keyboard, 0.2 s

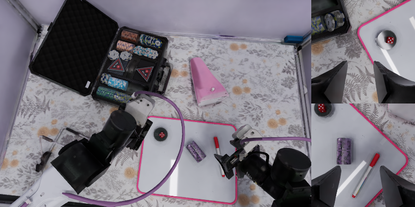R 203 605 37, -49 60 63, 79 1 61, 62. L -60 603 106, 38 73 56, 83 0 -56, 39. Camera 759, 0 96 28, 100 0 0

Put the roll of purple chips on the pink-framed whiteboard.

esc
